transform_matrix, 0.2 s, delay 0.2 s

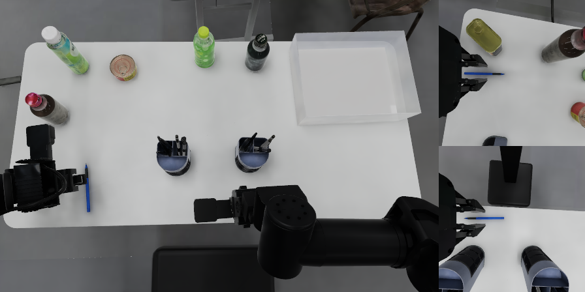R 310 -64 74, 0 14 -99, 100 4 1, 28. L 393 360 71, 14 3 -99, 12 -99 -1, 29. Camera 302 6 847, 22 -4 -98, -4 -100 3
right matrix: -0.040 0.999 0.005 0.310 0.990 0.039 0.135 -0.064 0.135 0.010 -0.991 0.074; gripper: 0.028
left matrix: 0.983 0.121 0.141 0.393 0.119 -0.993 0.027 0.360 0.143 -0.010 -0.990 0.071; gripper: 0.029

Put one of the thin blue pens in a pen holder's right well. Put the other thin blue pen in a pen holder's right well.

right matrix: -0.040 0.999 0.000 0.309 0.990 0.040 0.136 -0.025 0.136 0.005 -0.991 0.034; gripper: 0.029
left matrix: 0.982 0.122 0.143 0.429 0.120 -0.992 0.025 0.361 0.145 -0.007 -0.989 0.032; gripper: 0.030
